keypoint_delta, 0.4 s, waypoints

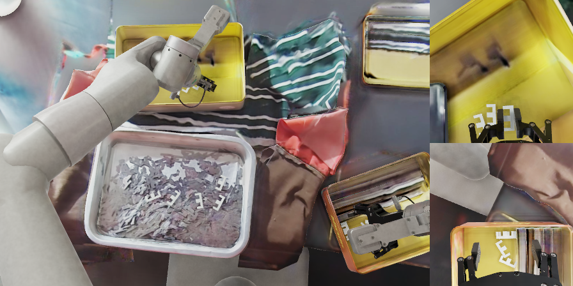R 303 898 4, -38 91 -14, -34 0 94, 69. L -38 953 350, 12 96 24, 89 0 -47, 13. Camera 1000, 0 98 21, 100 0 0

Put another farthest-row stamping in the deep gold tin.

R500500500501500496499500504 L500514503496500502504500497
